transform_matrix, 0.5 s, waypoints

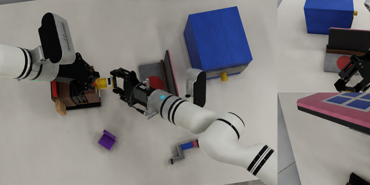R 424 40 79, 58 60 -56, -70 2 -71, 45. L 428 91 146, 6 -57 -82, -99 -11 0, 0. Camera 168 24 921, 26 -4 -97, -14 -99 0
right matrix: 0.417 -0.704 0.575 0.424 -0.801 0.015 0.599 0.040 -0.430 -0.710 -0.557 0.079; gripper: 0.045
left matrix: 0.090 -0.994 0.064 0.428 -0.813 -0.110 -0.572 0.091 0.576 0.000 -0.818 0.146; gripper: 0.000

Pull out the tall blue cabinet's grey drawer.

right matrix: 0.464 -0.701 0.542 0.398 -0.804 -0.076 0.589 0.003 -0.372 -0.709 -0.599 0.119; gripper: 0.046
left matrix: 0.078 -0.995 0.068 0.428 -0.815 -0.103 -0.570 0.091 0.574 -0.011 -0.819 0.171
